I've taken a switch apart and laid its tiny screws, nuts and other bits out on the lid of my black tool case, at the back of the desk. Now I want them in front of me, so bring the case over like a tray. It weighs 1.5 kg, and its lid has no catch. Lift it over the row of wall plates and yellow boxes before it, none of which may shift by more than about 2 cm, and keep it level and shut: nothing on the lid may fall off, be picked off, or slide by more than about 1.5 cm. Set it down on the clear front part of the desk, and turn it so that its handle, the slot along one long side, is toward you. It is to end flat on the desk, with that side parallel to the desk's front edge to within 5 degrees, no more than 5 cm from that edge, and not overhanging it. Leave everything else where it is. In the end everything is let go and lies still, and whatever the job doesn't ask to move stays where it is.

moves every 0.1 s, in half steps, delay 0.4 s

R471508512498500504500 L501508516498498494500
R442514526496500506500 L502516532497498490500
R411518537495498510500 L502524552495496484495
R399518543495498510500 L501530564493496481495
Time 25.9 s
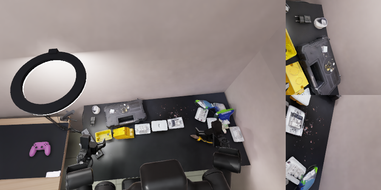C562 R590768334474558577594498534107e595762219 L424771316512559580599500485107e435760200

R392520544493498512500 L503528568492496477493
R390518546493498512500 L503526566492494477495
R390518546495498512495e451512559 L501522560494494477495
R390518546495496512495e452508555 L506522555494494475500e495502564
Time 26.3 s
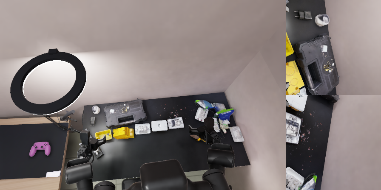C562 R579772339472559576594502533107e591765226 L424776323516561578599491487105e434763208

R396522544491498513495 L504520548492494475500e494498560
R394520544491498513500 L499518542490494477500
R394520544491498515500 L499514542492494477495
R394520544489498517500 L503514540494494475495
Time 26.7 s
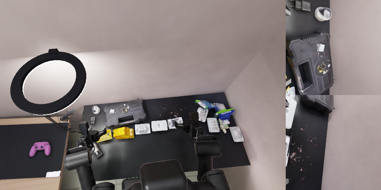C562 R557777348468561573594511533105e581768238 L425782336523562575596474492098e434765224

R402522545487500519500 L503516538492494475495
R402522545487500519500 L505518540492494475500e494490548
R403524543487500519500 L507518543494494475500e493488544
R399522543487498519500 L499524538492494477500
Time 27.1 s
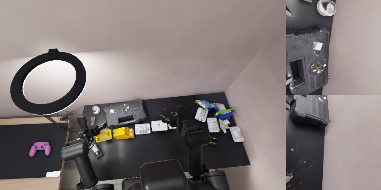C562 R536782357461562568592523532101e572768249 L425786344530563572591459498094e434765236

R400528545485498519495 L503524540492494477500
R402530547484498521495 L511526543492494477500
R412542552482498525495 L517530541492494475500
R420550556480498527500 L517532541492494475500e487480537
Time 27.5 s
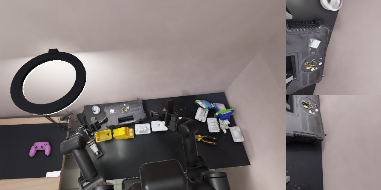C562 R513787367451562561587541528101e570765262 L426791352539561569581442506091e434763247

R444552552480500523500 L515528535494496479500e480480527
R462550547485500519500 L504528526493496487500
R482528527491500509500 L501512516496498494500
R495508508 L500502506
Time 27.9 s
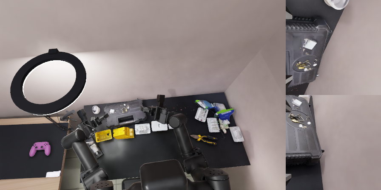C562 R496794376440559554578558523096e567760274 L428797359545559567571431512091e434760255

R496496502
hold
hold
hold
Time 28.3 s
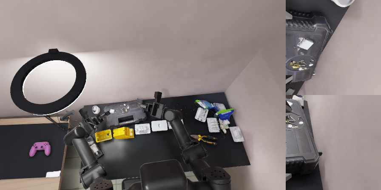C562 R490801384434557549572568517096e565753285 L430801364549557566565425516091e433758259

hold
hold
hold
hold
R490528501 L502530502
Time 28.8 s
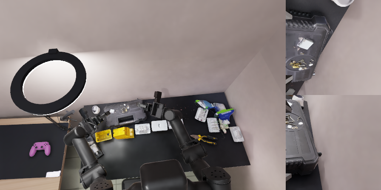C562 R490801384434557549571568517096e565753286 L430801364549557566565426516091e432758259

R482554503 L502560506
R486548499 L504556498
R494550500 L504552494
R496560502 L502556498
R502548496 L504544496
R504528498 L504524496
R500516502 L500514502e492498495
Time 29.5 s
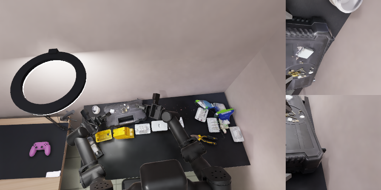C562 R487810385434556549571568518096e563750288 L430810365549556567565425515091e432757259

R494514498500498500494 L508514501500498500494
R486506495500498502494 L516510501500498500494
R484506495500498502493 L524504502500500496491
R486506495 L528502502500502494494
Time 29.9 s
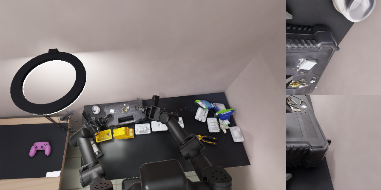C562 R487818384434557549571568517096e561747291 L430817365549556566564425516091e431757260

R490500493500498500494 L518496501500500496488
R495494492498498500494 L518488501500500496488
R493484491498498502488 L520478503502502494488e496502494
R490474493500498504488 L524468506503502492488e494500496
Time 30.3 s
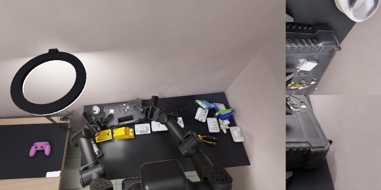C562 R484818385433555549570569517091e561745293 L431818365548557567565425516083e431757259

R482458493502496506488 L519454507504504494488
R476444494502496506488 L517444511506504496488
R476454498502496506494e520496505 L515454513506502496494
R476472498504496506494e509494509 L517472511506502494494
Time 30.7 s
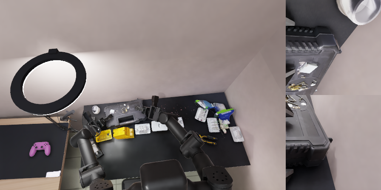C562 R487818384435558549572568516083e563746293 L431818364548558566564426519073e431757258

R478480496504496504494 L521484508504502494494
R480480497504496504504 L523484508504502494504
R480480499502496504500 L521482510504502494500
R480482499502496504500 L521484510504502494500
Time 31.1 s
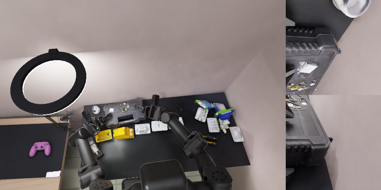C562 R486813384434558549571569515082e567747293 L431812364547558566565426519073e430757258

R480482499502496504500 L521484510504502494500
R480482499504498504500 L521484510504502494500
R480484497502498504500 L521484510504502494500
R480484497502496504500 L521486510504502494500
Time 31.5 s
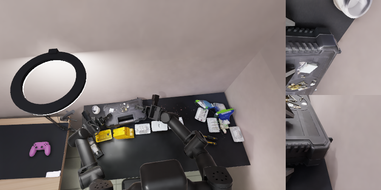C562 R486813383434558548571568516082e568747293 L431812364547558566565426519073e430758257

R482484497502496504500 L521486510504504494500
R482484497502496506500 L521486508504504494500
R480484495502496506500 L519486507504504494500
R478484494502496506500 L519484507504502496500
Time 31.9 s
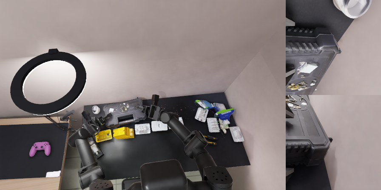C562 R486813384435558549572568516082e568747293 L431812364547558566565426519073e430758257

R478484494502496504500 L519484507504502496500
R478484494 L518486507504502494500
R478486494 L519488507504502494500
R478486494 L519488507504504494500
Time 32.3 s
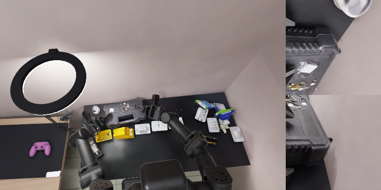C562 R487813384434557549572568516082e568747293 L431812364547558566565426518073e430758257

R478486494 L519486507504504494500
R478486494500496506500 L519486507502502496500
R478486494500496506500 L518486507502502496500
R478484494 L517484509504502494500
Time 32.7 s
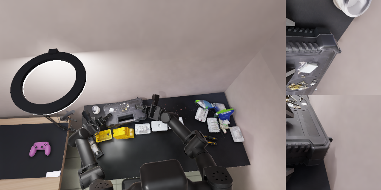C562 R486813384434557549572568516082e568747293 L431812364547558566565426518073e430758257

R478482494 L517484509504502494500
R478482494 L517484509504502494500
R480462495 L519464509504502494500
R482444495 L521446510504504494500
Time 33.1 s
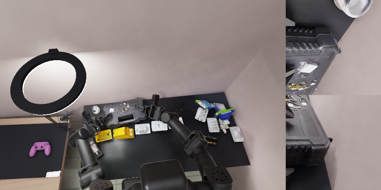C562 R487813384434558549571568516082e568746293 L431812364547558566565426519073e431758257

R484414497504496506500 L523414512506504496500
R486394495502498506500 L525394510506502496500
R491386485504498506500 L530388500508502495500
R496390472504498506500 L535392489506504494500e518506503
R504414450502498506500 L543414467504506494500e511512485
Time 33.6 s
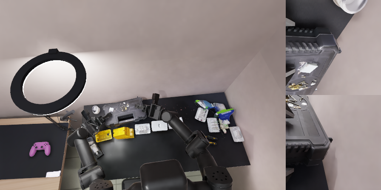C562 R487806383435558548572568515082e572747293 L431805364548559565565426519073e431758258

R507430432502498506500 L546432451506508494500
R515458407502498506500e564530445 L554462428504508494500
R520472393502498506500e568532429 L561476414504508494500
R521486381500498506500 L561490406502510494500
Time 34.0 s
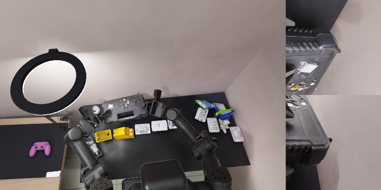C562 R489789381436558550572568515082e581749290 L434789362547559566565426519073e434759257

R521488379 L561494404502510494500e505522402
R521490379500498506500 L561494404502510494500e500514392
R521490379500500506500 L564494400502512496500
R521488377e544512399 L564494400502512496500
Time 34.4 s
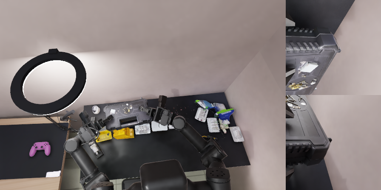C562 R498783363437557553573568513082e595755276 L441782344549558565565426517073e436764244

R521486379500498506500e542504397 L564492400502510496500e510494390
R521488377 L564492398502510496500e505484384
R521488377500498506500 L564492396502514496500
R521494377500498506500 L566498397502514496500
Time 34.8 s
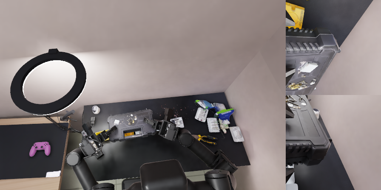C562 R506783342439557555573568511082e607757258 L449782326551558564565426515073e438766224

R521500379500500506500 L566502399502512494500e546474401
R516516389498498506505e533462402 L561518408502510494500e551470406
R512530399497496508500 L556532416502510494500
R506552420497498508500 L551552434500508494500
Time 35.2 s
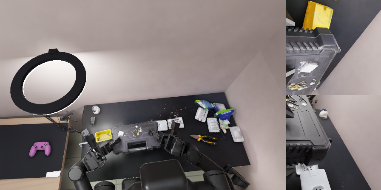C562 R515784320441557557574567509083e616754239 L457783307553558562566426512073e443763204

R501564436497498508500 L544564449500508494500e500446420
R493582455498496506500 L541582465500508494500e463448435
R490592471498496506500 L538596471499508492505
R487576485500498506500e465522479 L536582479497506492500
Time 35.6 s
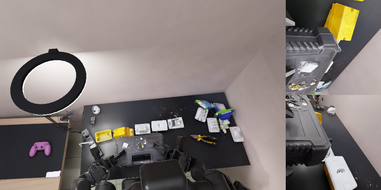C562 R521791305442557558574567508083e622748224 L463790293555557561567426510074e451759190

R484556493e465522483 L533562488499506492500e464492499
R482530495502498506500 L528534496501506492500e458490501
R484514495500496506500 L531522490499506492500
R482506495502496506500 L529510494501504492500
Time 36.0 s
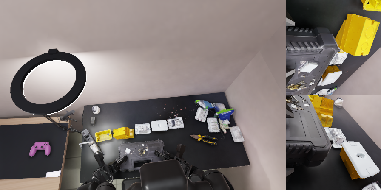C562 R523809298442558558574567507083e620748218 L464808288554558561567427509074e449752180

R480504495502496506500 L526508496501504492500
R493500491500496502514 L510502495500504496514e468490502
R509498491500496500510 L496496496500504500512e458486499
R509498493500498500506 L495498492498504500507
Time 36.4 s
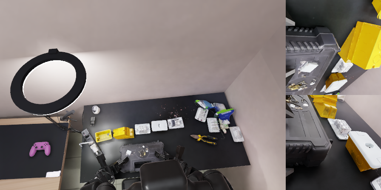C562 R523818298442558558574567507083e616750216 L465817287555558560567427509074e443751180

R510504499 L492502495
R506506498 L494506496
R506506498 L496506496
R506506498 L496506496
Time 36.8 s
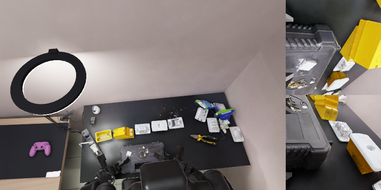C562 R523817298440556557572569509093e616750216 L466817287557556560566425507086e439750181

R506506498 L496506496
R506504498 L496504496
R504504500 L498502498
hold
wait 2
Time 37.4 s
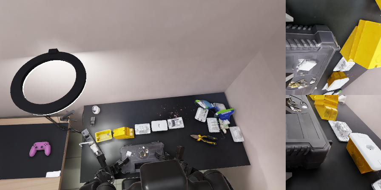C562 R523817298440556557572569508093e616750216 L466817287557556559566425507086e439749181

hold
R518480501 L482482499
R534462503 L466462495
R544438503 L452436496
R548422504 L448422496
R546410503 L448412498
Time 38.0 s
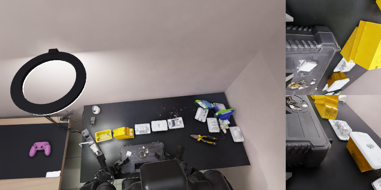C562 R525817298441557557573568508093e619748216 L465816286558557559566425508086e437748180

R542408501 L452410496
R534424501e544436505 L460424497
R526440500e532446502 L466440499
R514468497 L482468501
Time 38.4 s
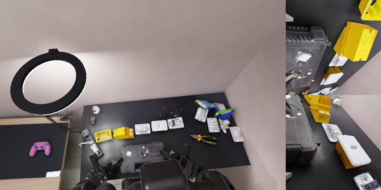C562 R534802299441557558573568508093e629738218 L455801285558557559566425508086e433745178

R504490496 L494490500
hold
hold
hold
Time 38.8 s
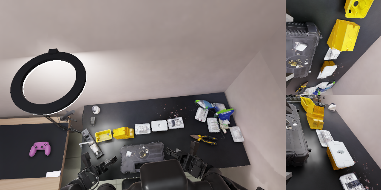C562 R540789300441556558573568509093e636727219 L449789285557557559566426508086e429741177

hold
hold
hold
hold
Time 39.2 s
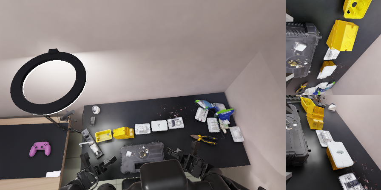C562 R540790299441557558573568508093e637726220 L449789285557557559566426508086e429741177

hold
hold
hold
hold
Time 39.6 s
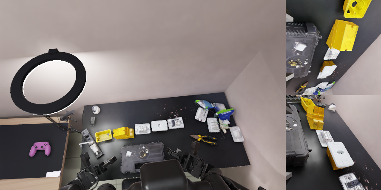C562 R540790299441557557573568508093e637726220 L449789285557557559566426508086e429741177

hold
hold
hold
hold
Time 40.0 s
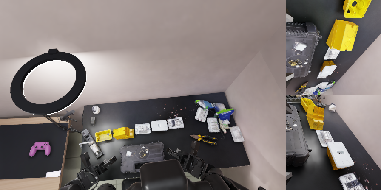C562 R540790299441557557573568508093e637726220 L449789285557557559566426508086e429741177

done
